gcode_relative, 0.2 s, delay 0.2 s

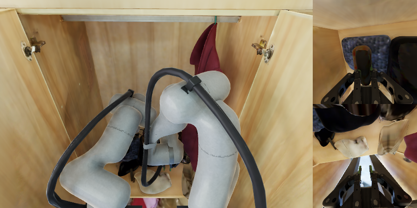R 292 -71 263, 4 -2 -100, -11 -99 1, 32. L 632 216 128, 6 25 -97, -2 -97 -25, 28. Camera -310 0 1172, 81 0 -59, 0 -100 1

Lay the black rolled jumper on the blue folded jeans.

T1 G91 G1 X0.0 Y0.0 Z0.0 A0.0 B0.0 C0.0 S32.2
T2 G91 G1 X0.1 Y0.3 Z0.0 A0.0 B0.0 C0.0 S0.0
